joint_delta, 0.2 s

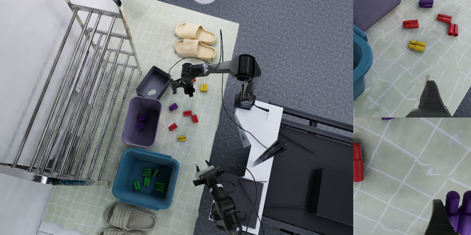R joints 6 99 -65 -1 62 -23, 306 -272 66, -4 -6 -100, 51 -86 3, 43. L joints -56 37 -23 10 24 -16, 146 112 178, 50 -64 -58, -77 -64 5, 43. Camera 239 219 1309, 6 -25 -97, -97 -26 0

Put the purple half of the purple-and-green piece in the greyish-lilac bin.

R502488487504520499457
